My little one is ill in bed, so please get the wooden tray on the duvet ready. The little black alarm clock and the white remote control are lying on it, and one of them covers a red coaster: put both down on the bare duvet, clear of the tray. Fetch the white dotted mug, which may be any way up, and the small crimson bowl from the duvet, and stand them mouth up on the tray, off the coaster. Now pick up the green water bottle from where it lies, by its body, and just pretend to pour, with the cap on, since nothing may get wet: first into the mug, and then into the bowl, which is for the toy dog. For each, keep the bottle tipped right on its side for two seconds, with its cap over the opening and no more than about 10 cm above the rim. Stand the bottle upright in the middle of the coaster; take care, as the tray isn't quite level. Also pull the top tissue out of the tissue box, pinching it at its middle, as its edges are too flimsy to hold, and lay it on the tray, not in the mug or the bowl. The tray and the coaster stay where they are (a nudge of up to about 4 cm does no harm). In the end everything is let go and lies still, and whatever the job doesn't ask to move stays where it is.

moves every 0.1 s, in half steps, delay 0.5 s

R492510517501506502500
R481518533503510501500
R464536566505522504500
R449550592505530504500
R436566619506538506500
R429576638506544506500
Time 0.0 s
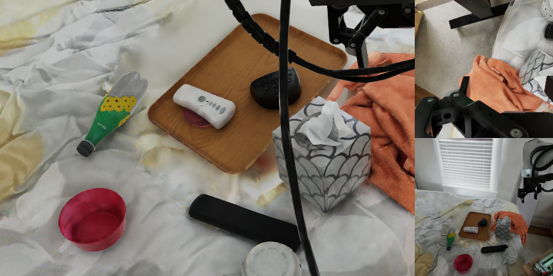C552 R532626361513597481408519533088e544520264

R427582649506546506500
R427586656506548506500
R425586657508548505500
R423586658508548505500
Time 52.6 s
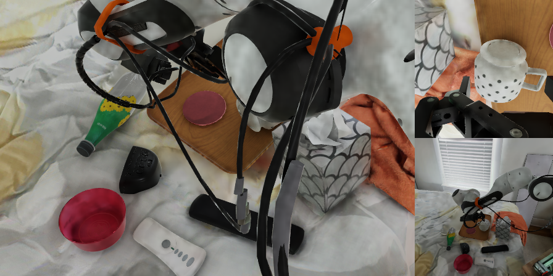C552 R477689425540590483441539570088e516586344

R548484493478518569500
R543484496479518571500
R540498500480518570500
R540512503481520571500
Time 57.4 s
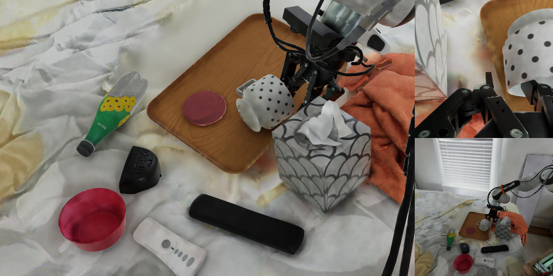C552 R497710419443571460443501582040e568592353

R498502504
R498502504
R498502504
R498502504
R498502504
R498502504
R498502504
R497502502
R496504500
R497504499
R497504499
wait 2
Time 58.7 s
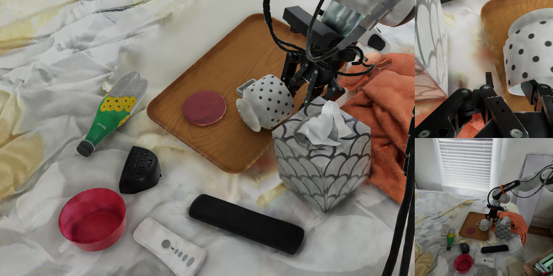C552 R497709419443571460443501582040e568592353

hold
hold
hold
hold
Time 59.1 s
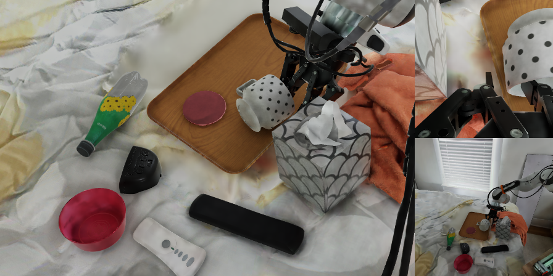C552 R497710419443571460443501582040e567593353

R501498497500498500460
R501498497500498500460
R501498497500498500463
R502498499500498500473
R502498499500498500483
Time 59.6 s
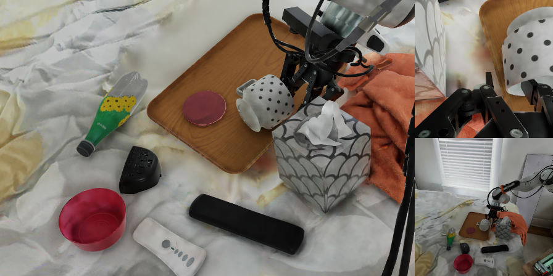C552 R497710419442571460443501582040e567593353

R502498499500500500490
R502498499500500500490
R502498499500500500490
hold
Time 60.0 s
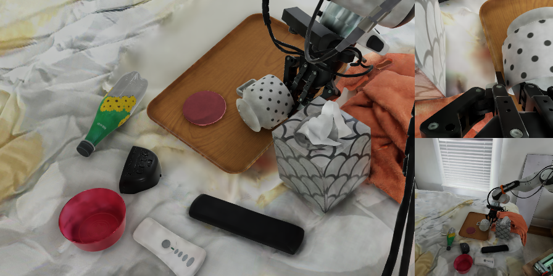C552 R497710419443571460443501582013e567593353

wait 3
R497480507
R495460515
R493428533506502491490
R490400551513504482490
R496406553522512464490
R502424548530518450490
R513452532535522440490
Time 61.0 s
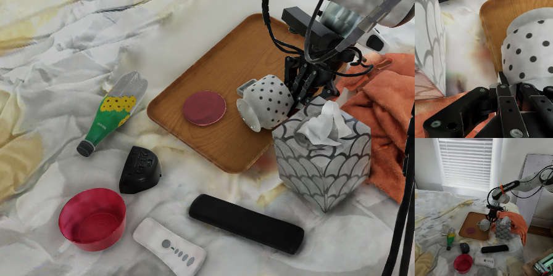C552 R497710420443571459443501582010e567592353

R524472518536522437490
R531480511534524435490
R535482511536524437490
R536480515537526436490
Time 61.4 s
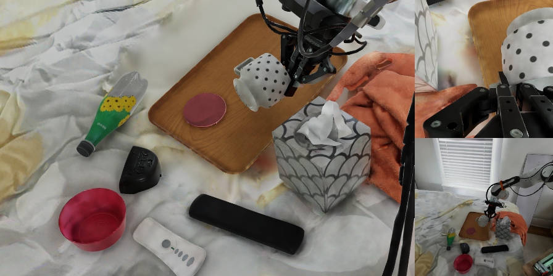C552 R497699429450581468445499584010e563584352

R532476517536526437490
R528474518534526435490
R525474520533524436490
R521476522531524437490
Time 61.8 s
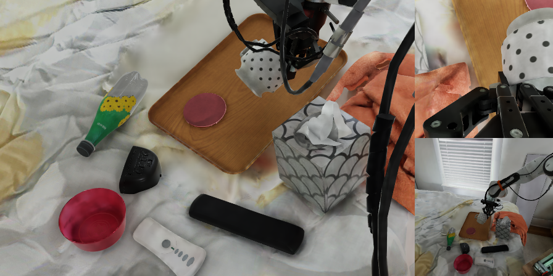C552 R500698433477596487452500588010e552570349

R524480523529524438490
R526484526528524437490
R523488533527522435490
R517504534524520442490
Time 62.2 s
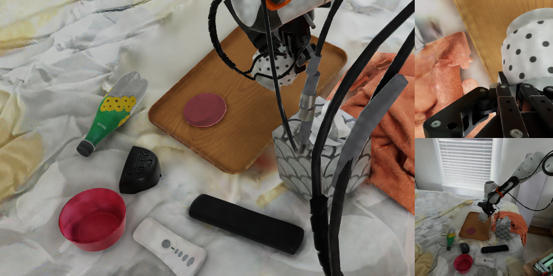C552 R505696437511599504462501592010e536564344

R511518536521518448490
R507538533517512460490
R508550531514510470490
R505550526510506482490
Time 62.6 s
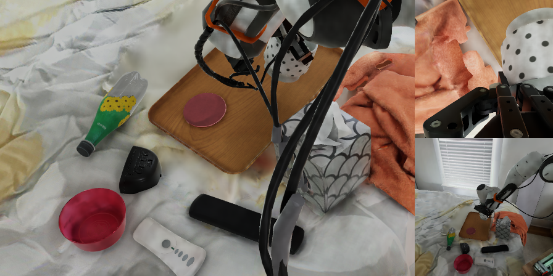C552 R510692439544589513472500596010e521566340

R503544519508504490490
R500530514506502494490
R498518508
R496512505
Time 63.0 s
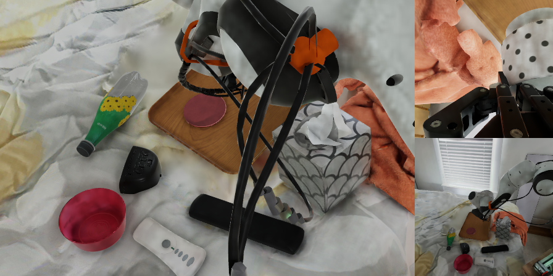C552 R512693441564576515479498598009e511576340

R497510502
R496510500
R497512499
R497512499
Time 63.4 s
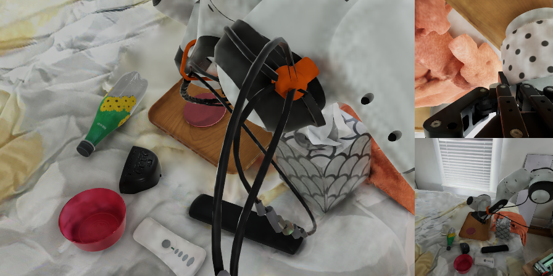C552 R513697443567573516480497598009e509583341

R498510497
R499506498
hold
hold
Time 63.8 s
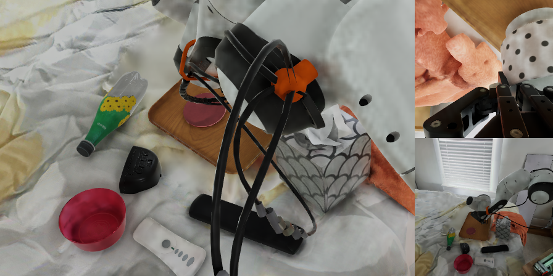C552 R512697444567572516480497598009e509584341

hold
hold
hold
hold
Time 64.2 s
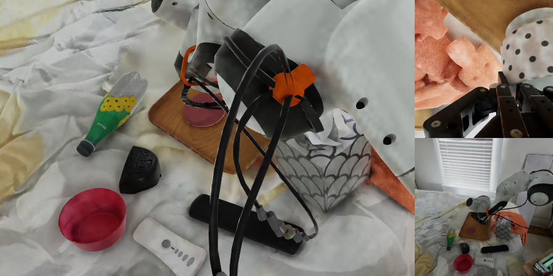C552 R512699444568572517480496598009e509585341

R499506498
R498512501499500503490
R497514502
R498518504502500503490
R497522507
R497522507
R496526509
R495528510
R495526510
R495528510
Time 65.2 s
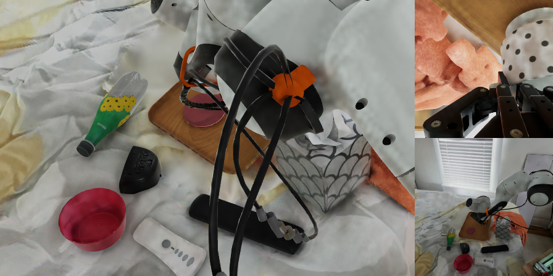C552 R512699444568572517480496598009e509586341

R496528509
R498526511
R496530509
R498534508
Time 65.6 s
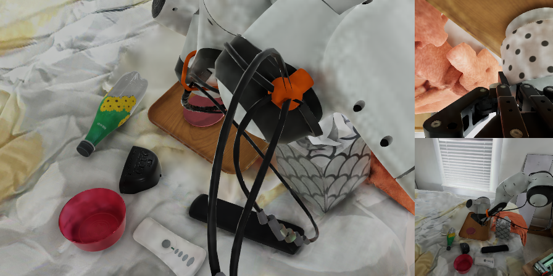C552 R512702443568571517480496598009e508587341

R498536508
R500500500500500500490
hold
hold
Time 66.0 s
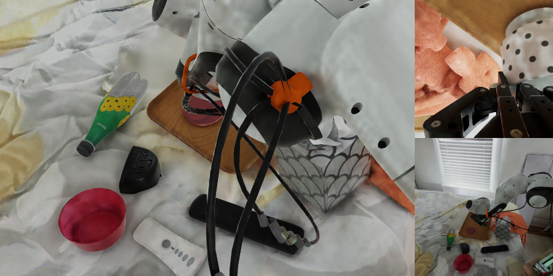C552 R512703444568571517480496598009e508589341

hold
R500500500500500500534
R500500500500500500534
R500500500500500500534
R501502497500500500525
R485488491498500501515
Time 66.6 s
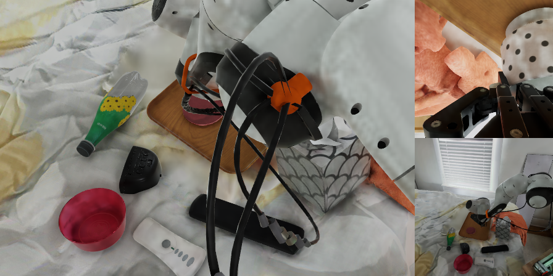C552 R512703444568571517481495598009e508589341

R470474486498500501506
R438456466499500506500
R410442448499500510500
R386444414497498518500
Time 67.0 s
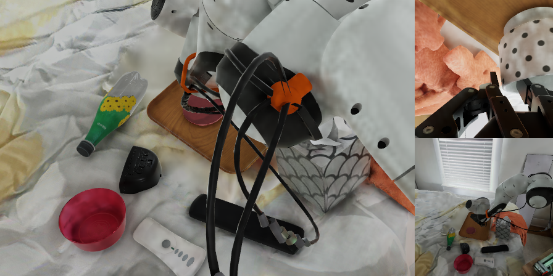C552 R512702444568571517480495598038e508589341

R376454385496498527500
R374468360493500533500
R377480348492498539500
R382488345494498542500
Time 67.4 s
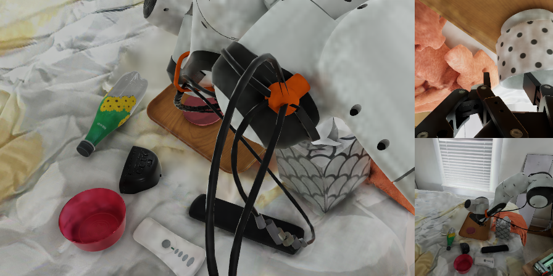C552 R507699444568571518480494598044e507587340

R386490345494498542500
R390490343494500542500
R388488344492500543500
R387486346492500543500
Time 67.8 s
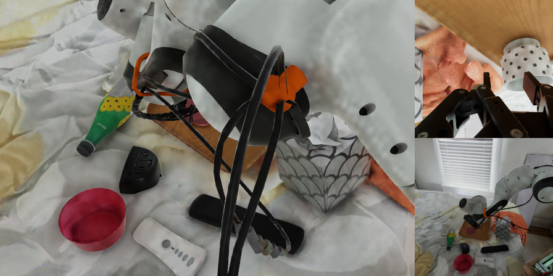C552 R487692432560577520478492597044e503576334

R388484351494500542500
R387484354494500542500
R387484356494500542500
R387484356494500542500
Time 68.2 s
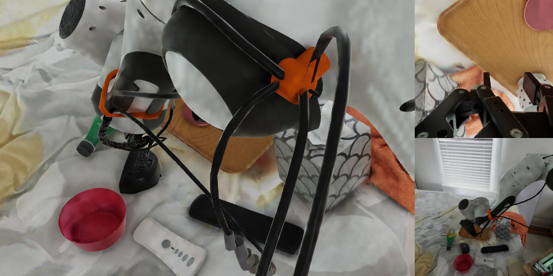C552 R465691409542589520477489597044e503562326

R386482359494500542500
R386482362494500542500
R385482365493500540500
R400490381495502537500e482480450
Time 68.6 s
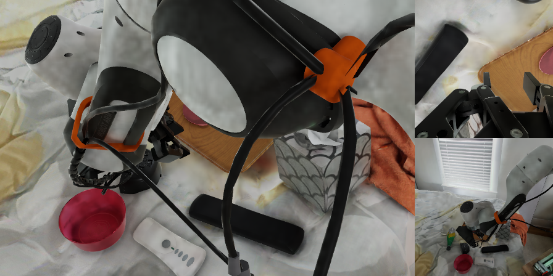C552 R448690392526595519477487596044e503554320

R411496398494504532500e476490451
R438510428496504524500
R456518454497504518500
R478522483499506513500
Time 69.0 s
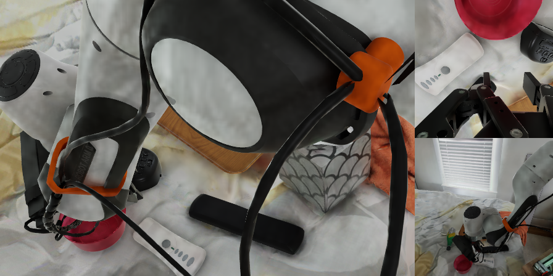C552 R426688369504599516476485596044e502550313

R489526502499506510500
R495522510500506507500e481512489
R495514510500506507500e484510486
R493508507502504506500
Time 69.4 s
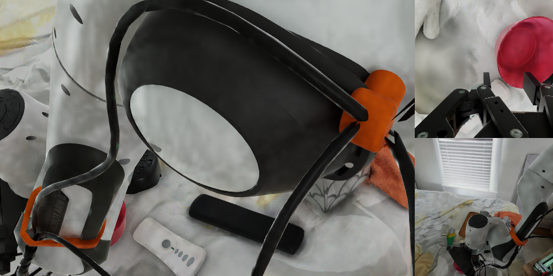C552 R414689353492599514476485596044e499549309

R492504505
R494502506
R495502508
R499504506
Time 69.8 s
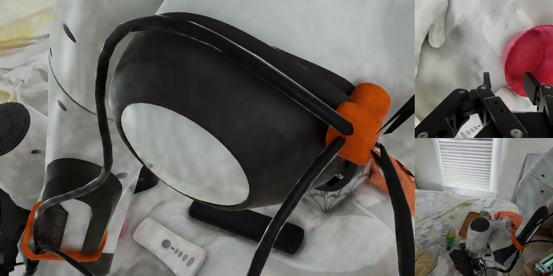C552 R414692353491599513479485597044e498550308

R499504503
hold
hold
hold
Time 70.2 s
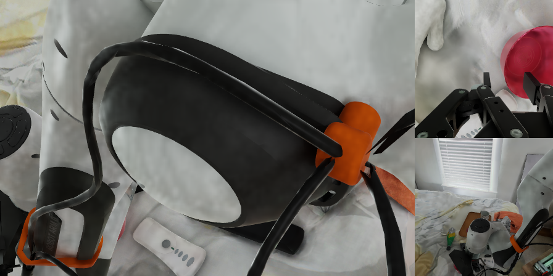C552 R413692353490598514480484597044e497550306

hold
hold
hold
R498518504
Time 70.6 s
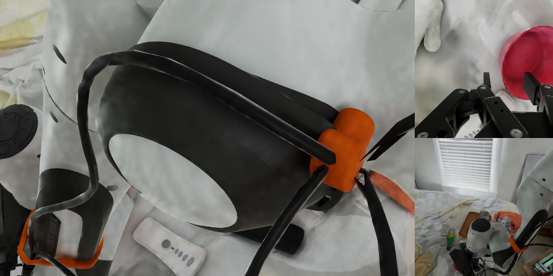C552 R413692354488598514480484597044e496551306

R494538506498500501500
R492556510
R489568512498500504500
R484562515
R482554516e473546513
R484536515e478536507
R484524512
R485514510
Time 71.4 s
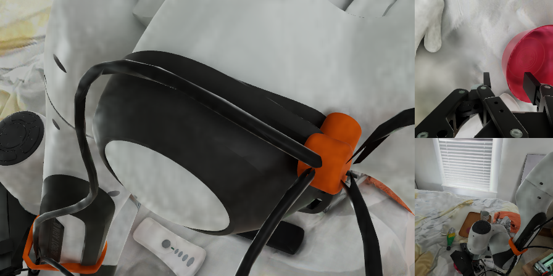C552 R413698354488598514480484597044e494554307

R485508507
R487504506
R489504505
R490504504
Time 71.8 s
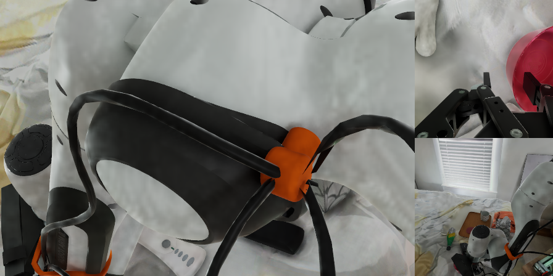C552 R413704355487598513480485597044e491559309

R492504503
R492504503
R497504502
R498502501
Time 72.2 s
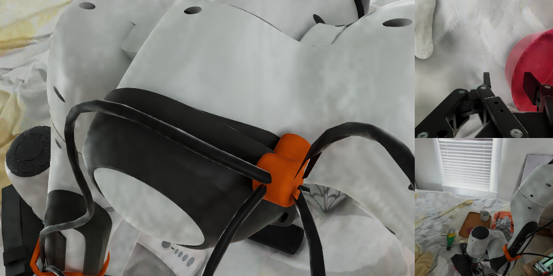C552 R412705355487598513480484597044e491560309

hold
hold
hold
hold
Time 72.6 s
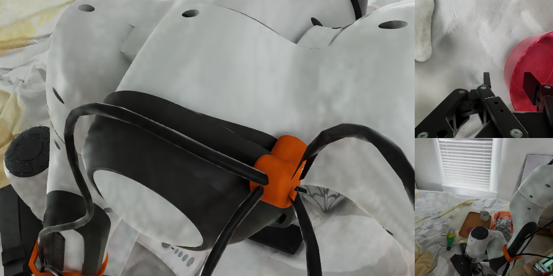C552 R411705356486598513480484597044e490560309

R502498499497500499460
R502498499497500499460
R502498499497500499460
R502498499499500498468
R502498499498500501479
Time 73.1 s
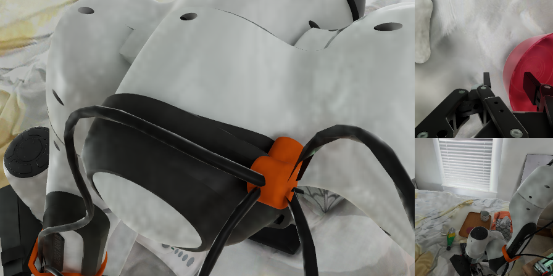C552 R411706356486598513480484597044e490561309

R502498499498500501489
hold
R504502495
R504502495
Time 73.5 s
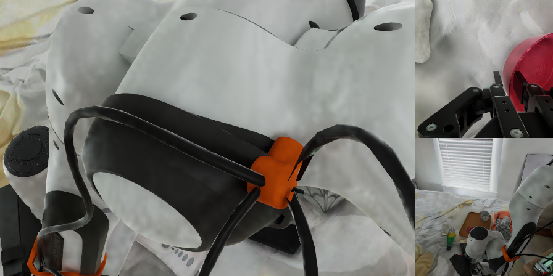C552 R411706356487598513480484597011e490561309

R503502493
R503502493
R503502493
R503502493
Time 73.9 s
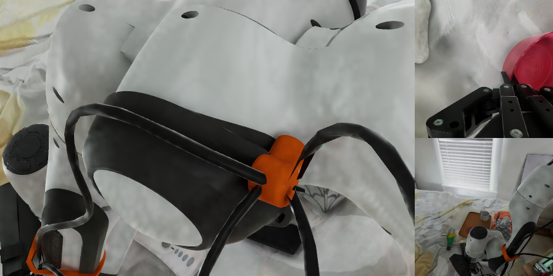C552 R410705356486598513480484597003e490561309

R504480495
R505458497
R522434524502502499496
R542412551502506499497
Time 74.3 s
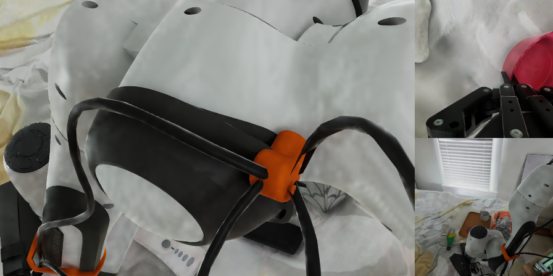C552 R410705356486598513480485597003e491561310

R571422600503512498497
R594438632506516498497
R609464651506518498497
R612486656509520499497
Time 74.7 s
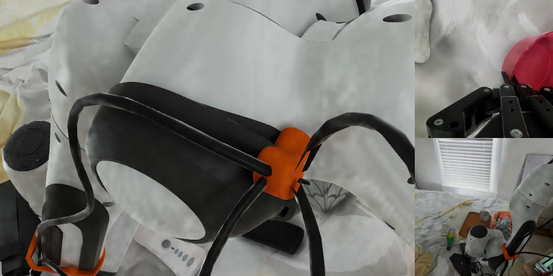C552 R411704356486598512480485597003e492559310

R609496656509520499497
R599500655509518499497
R590502656510518501497
R585506662511518502497
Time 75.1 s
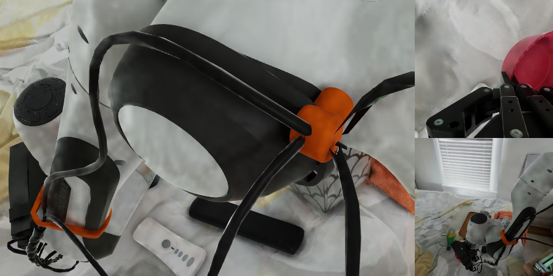C552 R421695372488598514486484598003e498554314

R583508667511518502497
R582512673513518501497
R584512676512518500497e512560556
R584514676512518500497
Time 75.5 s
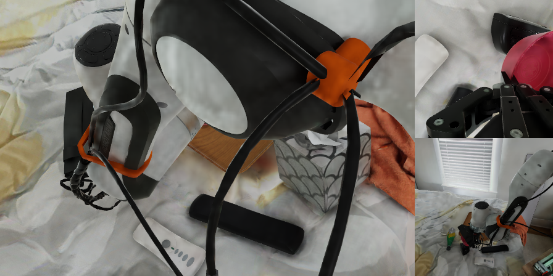C552 R438695391491598517494482598003e504554320

R573514662511516498497
R563516647511514498497
R547524622508510497497
R534530602508508497497
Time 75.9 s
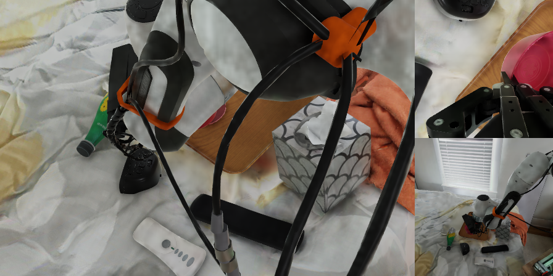C552 R453696412493598521504480598003e510558328

R515540571506506498497
R501548549506502498497
R494544535
R491538530
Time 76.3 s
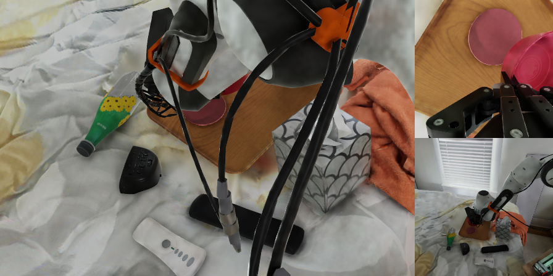C552 R468699434495597525512476596003e513566336

R491526530506500498497
R489518531507500500497
R491510530507500500497
R493512526507500500497
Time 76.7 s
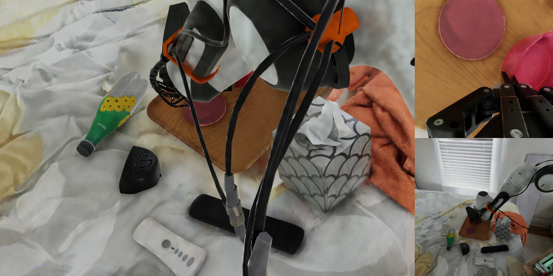C552 R471706439496597525514476596003e514573340

R495514522
R497514521
R497512521
R497512521
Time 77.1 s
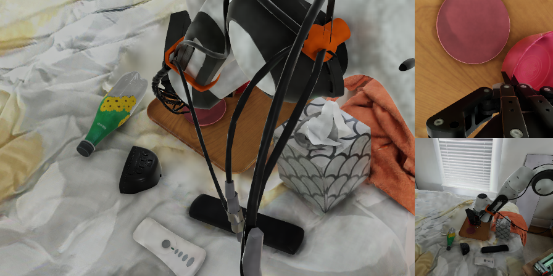C552 R471709440496597525514476596003e513576341

R497512521
R497512521
R497512521
R497512521
R497504521507502500497
R497494518509502499497
R500488526513502499497
R505484534518502498497
R505490537518502498497
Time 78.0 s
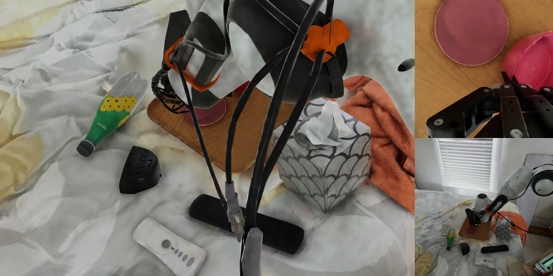C552 R470709441496597525514476596003e513577341

R505498537517502496497
R502504529513504499497
R497506525511504498497
R493502523509504499497
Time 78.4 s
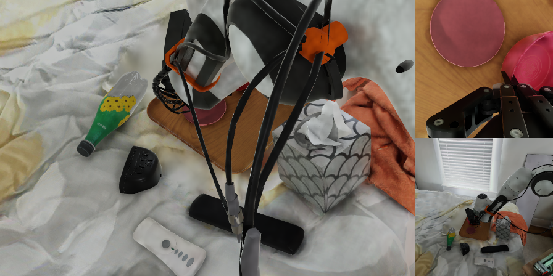C552 R471709443496596528514473595003e513578342

R494500520509504499497
R495502518509504499497
R495502515506504498497
R495502515506504498497
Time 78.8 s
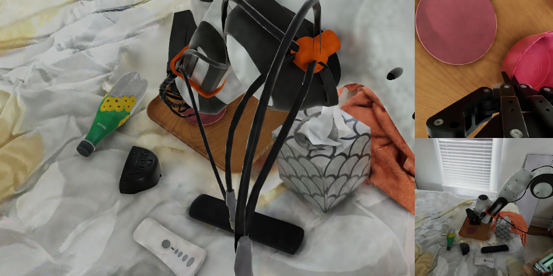C552 R472711445496595531513469594003e512579342

R495502515506504498497
R494502513506504498497
R494502513506504498497
R496502512506504498497
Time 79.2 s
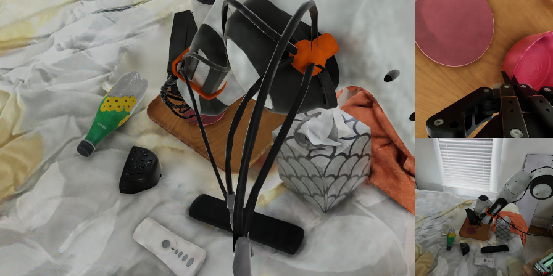C552 R472711446496595532513469594003e512580342

R496502509
R498502508
R497502507
R499502506
R499502503
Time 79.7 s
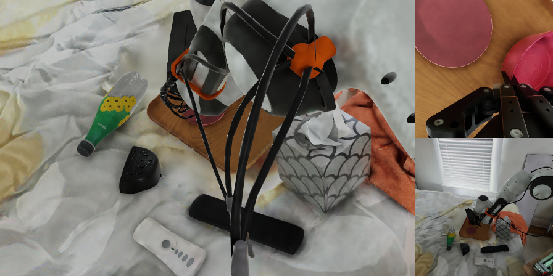C552 R472711446496594533514468594003e512581342

hold
hold
hold
R500502500500498500540
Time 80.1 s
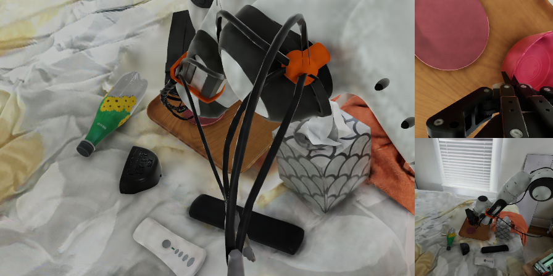C552 R471711447497594535515466593003e511581341

R500500500500498500540
R500500500500498500540
R500494500500500500540
R500468496500500500540
